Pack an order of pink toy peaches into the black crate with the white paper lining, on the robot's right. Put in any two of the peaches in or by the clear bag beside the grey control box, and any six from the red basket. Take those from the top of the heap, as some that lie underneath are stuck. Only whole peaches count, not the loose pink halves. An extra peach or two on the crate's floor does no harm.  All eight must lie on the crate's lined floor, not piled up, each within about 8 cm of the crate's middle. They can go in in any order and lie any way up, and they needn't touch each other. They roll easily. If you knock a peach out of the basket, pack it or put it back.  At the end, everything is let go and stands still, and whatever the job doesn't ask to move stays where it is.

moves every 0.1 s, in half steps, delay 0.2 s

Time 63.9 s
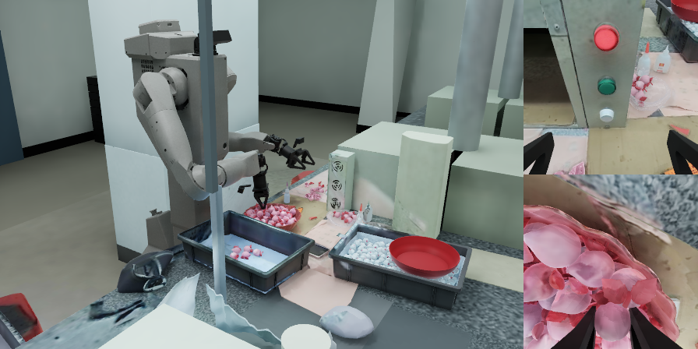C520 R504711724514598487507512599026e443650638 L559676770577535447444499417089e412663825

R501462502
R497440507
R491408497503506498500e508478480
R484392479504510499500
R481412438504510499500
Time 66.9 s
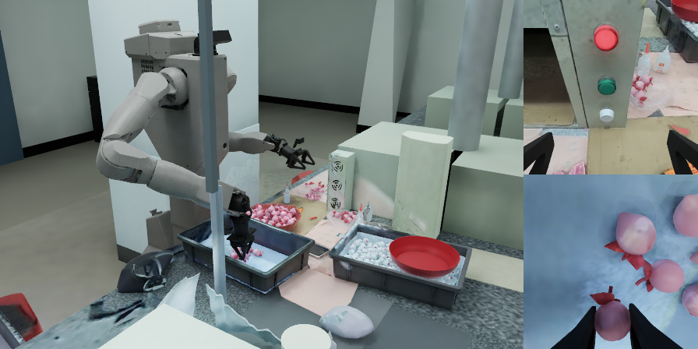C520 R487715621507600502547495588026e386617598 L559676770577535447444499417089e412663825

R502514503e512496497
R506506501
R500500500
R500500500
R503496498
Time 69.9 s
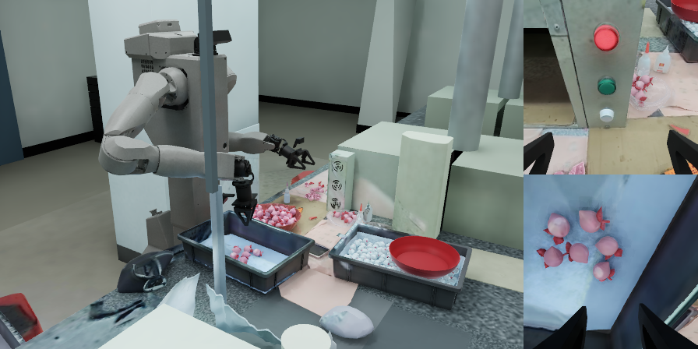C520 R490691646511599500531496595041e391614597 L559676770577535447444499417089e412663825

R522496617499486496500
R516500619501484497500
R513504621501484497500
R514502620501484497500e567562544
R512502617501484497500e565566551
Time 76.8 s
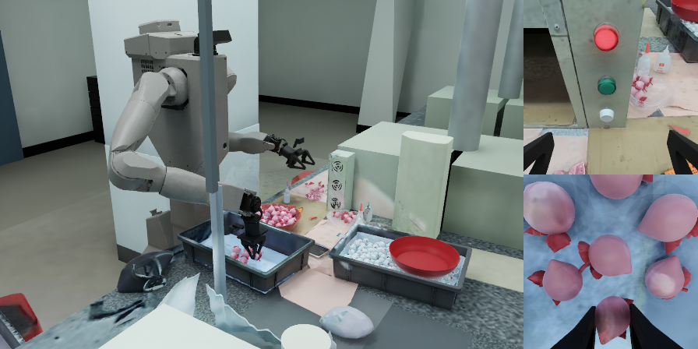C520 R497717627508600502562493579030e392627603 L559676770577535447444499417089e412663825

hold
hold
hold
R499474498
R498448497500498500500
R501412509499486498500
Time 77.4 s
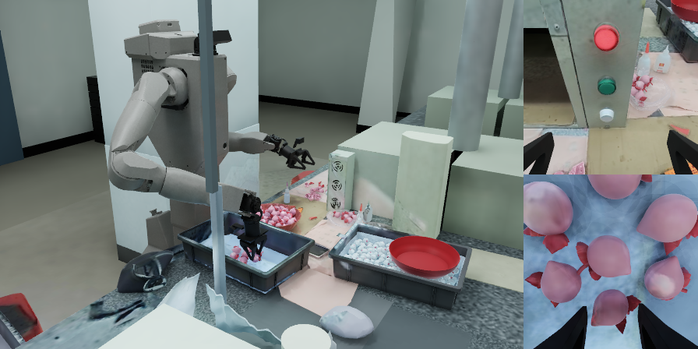C520 R497717626508600502562494578040e392627603 L559676770577535447444499417089e412663825

R508384509495476496500
R523390542496472493500
R532408570496472493500
R539444592499474496500
R542472607501472497500
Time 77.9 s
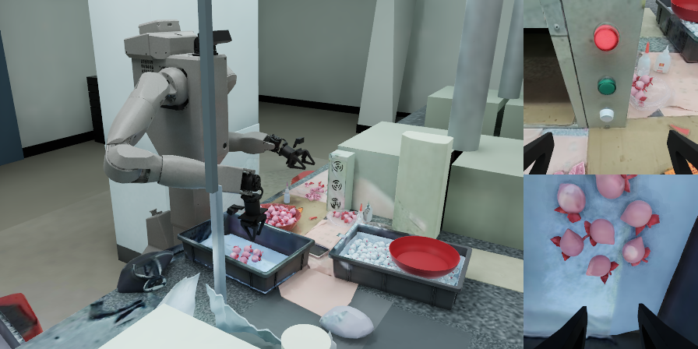C520 R499694632509600499547496588040e394622600 L559676770577535447444499417089e412663825

R543490606501474497500
R544494600498474497500
R543496598498474497500
R544494600498474497500e583510520
R546494602498474497500e588504521
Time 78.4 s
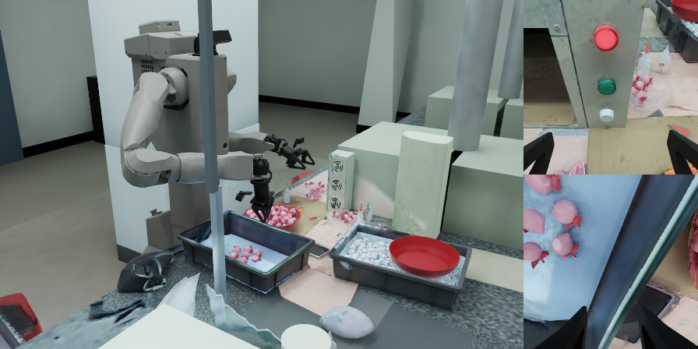C520 R507692655510599501529496596040e407625603 L559676770577535447444499417089e412663825

R551488596498474494500
R554486596498476494500
R547496596498476497500
R542500599499474498500e594494534
R543496601498474497500e597484534
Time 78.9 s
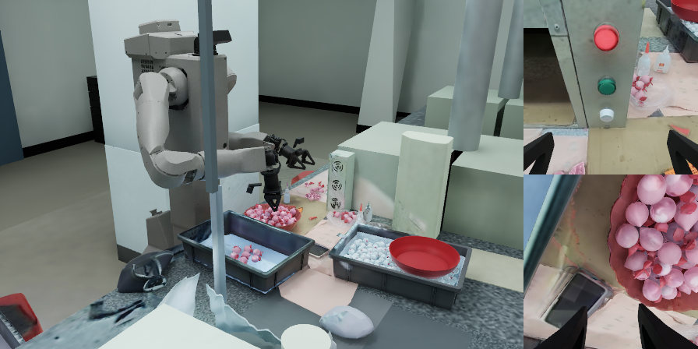C520 R517690678513599501507498600040e426629609 L559676770577535447444499417089e412663825

R552486593497476495500
R557482594497476495500
R545500597498474497500
R540510601498474497500e582494559
R531522580499478498500e567492547
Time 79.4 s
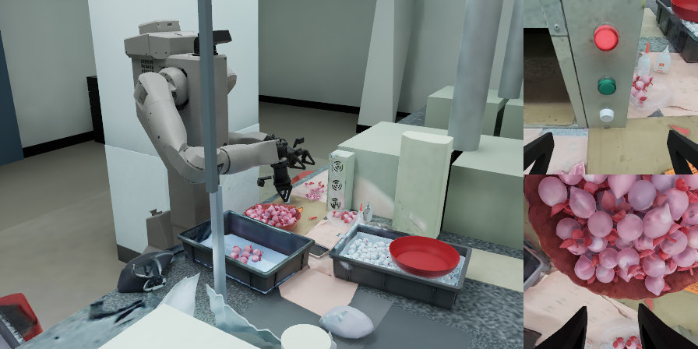C520 R528690701515599502486500599040e447628620 L559676770577535447444499417089e412663825

R532524556498482497500
R528522525498492497500
R511532505
R500530500e508494502
R497524502e509490499
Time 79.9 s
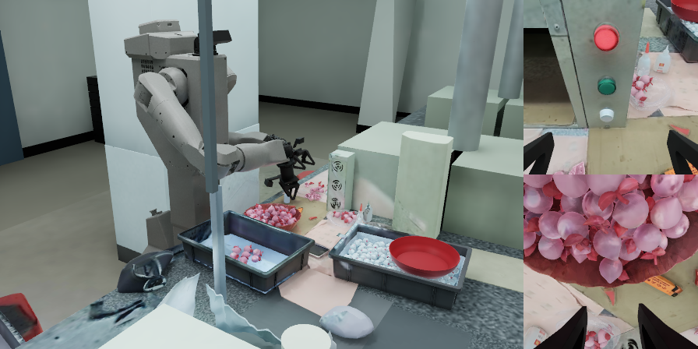C520 R535696716517599503472502596040e459629630 L559676770577535447444499417089e412663825

R504510499
R513498501
R506498501
hold
hold
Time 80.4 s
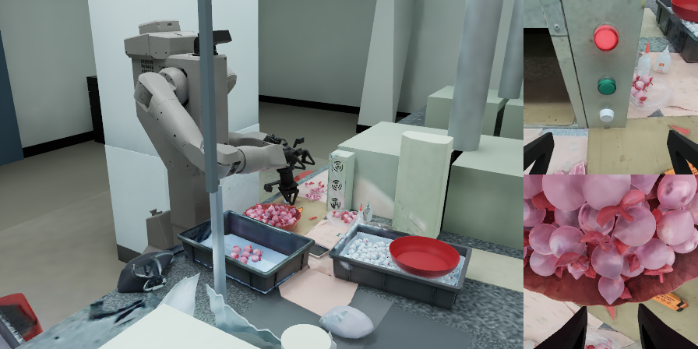C520 R534701716515599502471502596040e459629631 L559676770577535447444499417089e412663825

hold
R507522503
R509546503
R508550502
R497546507
R501528504
R502518503
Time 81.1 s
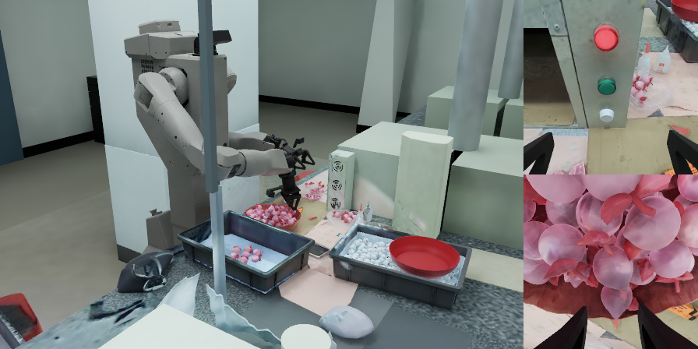C520 R536708715516599502472503596040e460632633 L559676770577535447444499417089e412663825

R504512502
R503510501
R502506499
R499504503
hold
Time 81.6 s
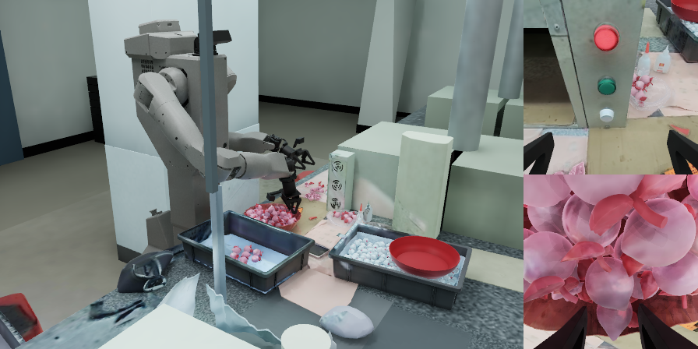C520 R537712716516599502472502596040e459633634 L559676770577535447444499417089e412663825

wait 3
R500504500
R503506501
R503504501500500500494
R501502502500498500494
R498500501500498500488
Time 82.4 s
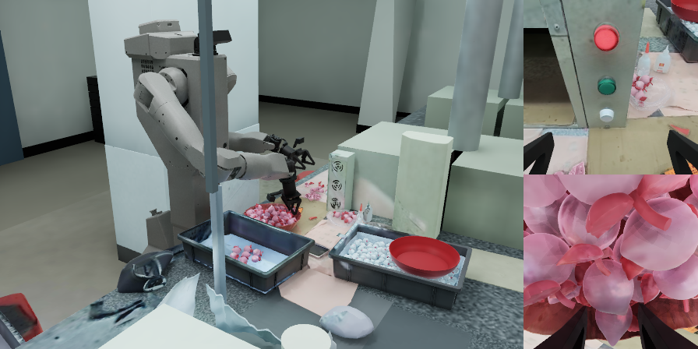C520 R537713716516599502472502596038e460634635 L559676770577535447444499417089e412663825

R500500500500500500488
R502498499500500500488
R500498500500500500488
R502500499500500500494
R500500500500500500494
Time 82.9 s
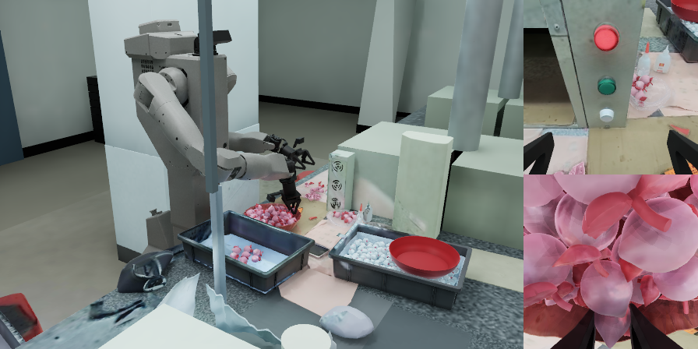C520 R537713716516599503471502596026e460634635 L559676770577535447444499417089e412663825

R502492496500500500494
R506486494500500500504
R499462496
R497438495500502500500
R484408487502510499500
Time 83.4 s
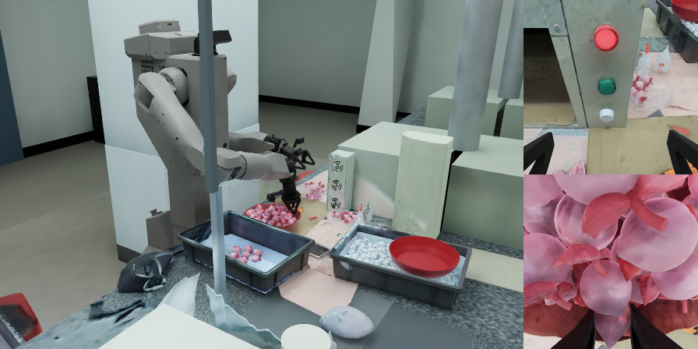C520 R537712716515599503471502596026e459633634 L559676770577535447444499417089e412663825

R473396470500518500500
R455410446503520501500
R444430427503518501500
R436460410501518502500
R433482410499518503500
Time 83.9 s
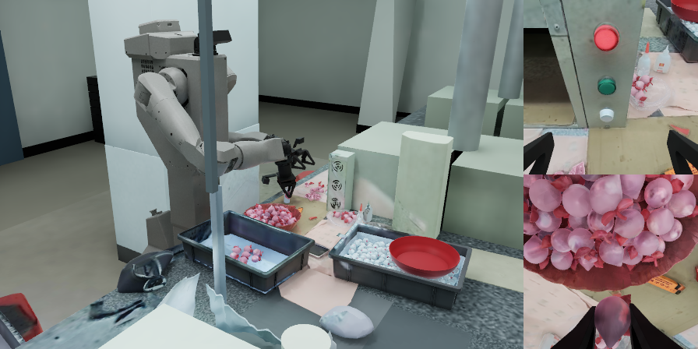C520 R529688710515599503483500599026e454625623 L559676770577535447444499417089e412663825

R434496414499518503500
R437500415502518503500e402504450
R434502414502518503500e395506454
R428508416502520503500
R428508416501518504500
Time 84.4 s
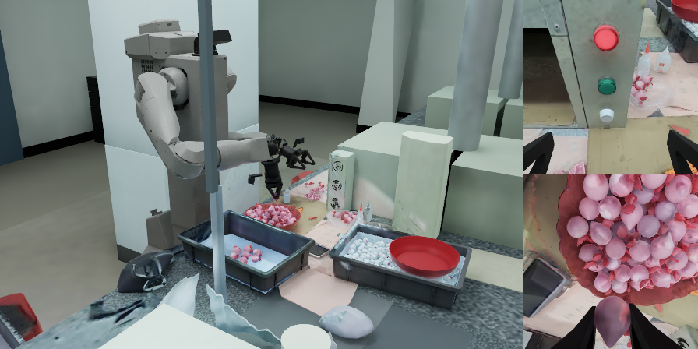C520 R516685691514599502497498600026e436621609 L559676770577535447444499417089e412663825

R432504415502518503500
R437500415501518502500
R436500413501518502500
R435502416501518502500e392480478
R432502415499520503500e392478482
